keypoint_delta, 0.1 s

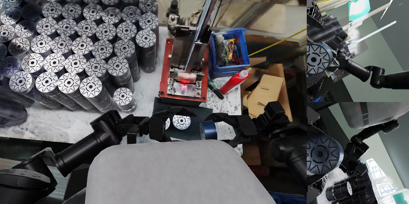R 183 665 75, -99 -3 -10, -10 35 93, 75. L 149 629 77, 97 -21 -12, -1 48 -88, 92. Camera 849, 0 96 27, 100 0 0

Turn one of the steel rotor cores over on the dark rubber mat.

R498495499499493520502481488 L505502499500498499500498499
